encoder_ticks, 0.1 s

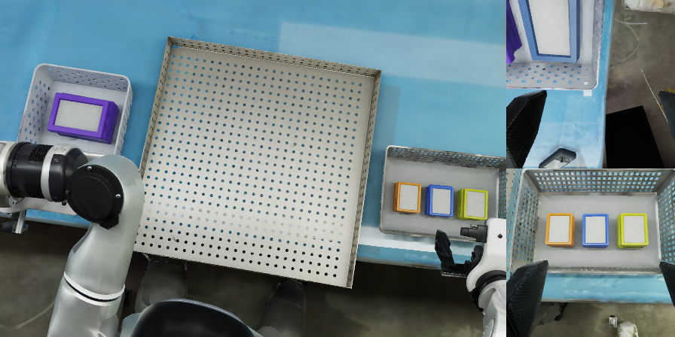R joints 11 -86 -25 -2 71 56 23, 270 -340 139, 61 12 -78, 16 -99 -3, 85. L joints -122 21 104 -14 -57 -75 10, 158 320 168, -3 20 -98, -99 -11 0, 84. Camera 135 -35 966, 19 5 -98, 25 -97 0
2170,1068,1768,2031,2854,2680,2304,85,659,2285,3226,1887,1405,1193,2165,84

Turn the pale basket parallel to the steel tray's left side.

done
